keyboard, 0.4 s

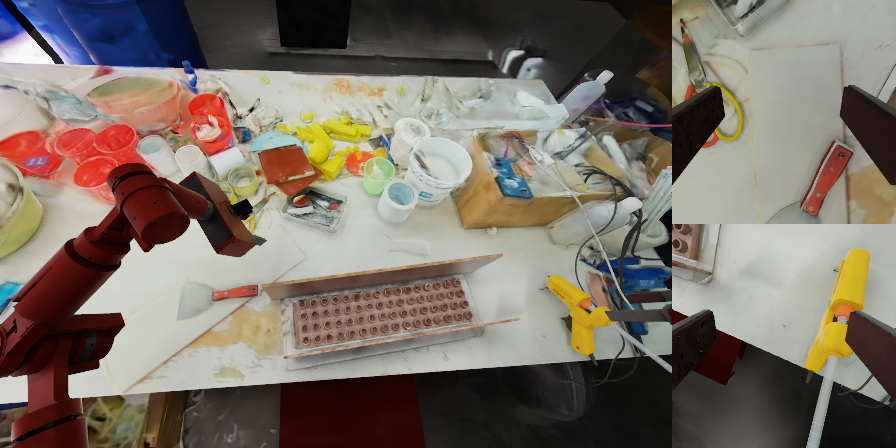R 641 513 90, -20 98 10, 89 14 43, 80. L -161 567 269, 25 94 25, 59 5 -80, 71. Camera 739, 6 89 45, 100 -7 0

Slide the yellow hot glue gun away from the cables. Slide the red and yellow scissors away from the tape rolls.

R> d45 f13 w5 k7 e18 l9 L> a46 f47 w77 i3 q9 l6
